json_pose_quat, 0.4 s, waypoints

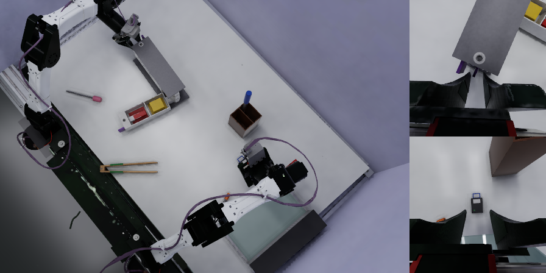R 452 -295 61, 9 71 -70, 99 -11 0, 58. L 441 309 68, 24 -76 -60, -96 -29 0, 30. Camera 199 -348 1356, 15 18 -97, 75 -66 0
{"right": {"position": [0.452, -0.295, 0.061], "rotation": [0.258, -0.687, -0.613, -0.293], "gripper": 0.058}, "left": {"position": [0.441, 0.309, 0.068], "rotation": [0.264, 0.719, -0.532, 0.360], "gripper": 0.030}}

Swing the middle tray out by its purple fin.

{"right": {"position": [0.450, -0.297, 0.028], "rotation": [0.265, -0.674, -0.628, -0.285]}, "left": {"position": [0.429, 0.305, 0.067], "rotation": [0.266, 0.722, -0.527, 0.361], "gripper": 0.020}}
